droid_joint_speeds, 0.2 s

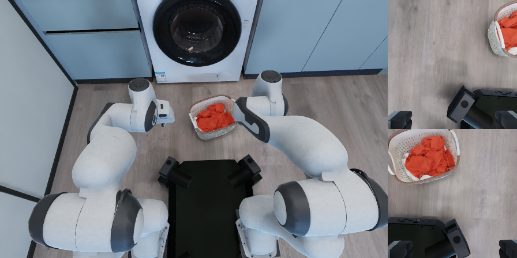R joints 1 -21 0 -150 0 130 42, 408 -242 445, 2 0 -100, 7 -100 0, 78. L joints 0 -24 -7 -152 -2 129 36, 388 207 443, 1 2 -100, 6 -100 -2, 78. Camera -114 19 1321, 48 1 -88, -3 -100 -2

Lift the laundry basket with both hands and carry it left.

[0.01, 0.36, 0.00, 0.24, 0.00, 0.13, -0.08, 0.00, -0.01, 0.33, -0.11, 0.20, 0.01, 0.12, -0.25, 0.00]
